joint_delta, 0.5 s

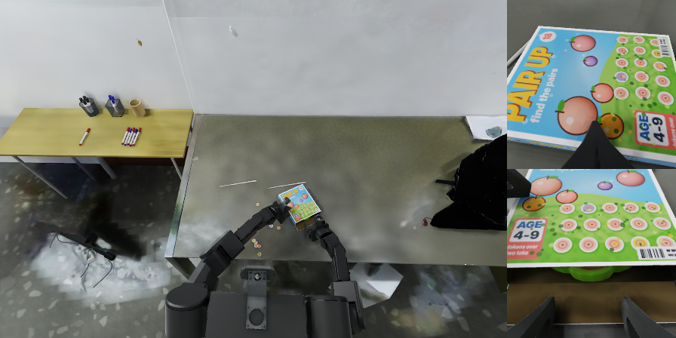R joints -6 24 4 -81 -23 28 29, 473 -258 15, 75 39 -54, 45 -89 -1, 54. L joints 38 2 -50 55 25 -13 -24, 539 -148 48, 51 -69 -52, -81 -59 -1, 0. Camera -82 -12 1330, 56 4 -83, 4 -100 -2

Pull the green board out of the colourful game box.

R490497500503502500495501 L507494480500520509505500
